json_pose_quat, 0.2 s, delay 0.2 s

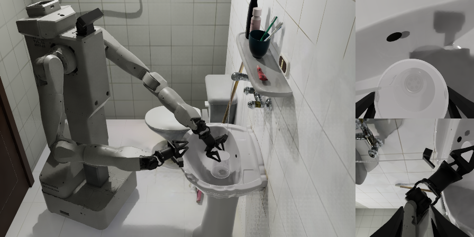R 717 -137 277, 59 81 5, 0 7 -100, 33. L 861 33 123, 65 2 -76, 2 -100 -1, 86. Camera 1200 -1403 1368, -32 76 -56, 92 39 0
{"right": {"position": [0.717, -0.137, 0.277], "rotation": [0.695, -0.650, 0.226, -0.208], "gripper": 0.033}, "left": {"position": [0.861, 0.033, 0.123], "rotation": [0.007, -0.938, -0.006, -0.346], "gripper": 0.086}}

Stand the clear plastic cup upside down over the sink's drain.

{"right": {"rotation": [0.695, -0.650, 0.227, -0.208], "gripper": 0.034}, "left": {"position": [0.860, 0.033, 0.123], "gripper": 0.090}}
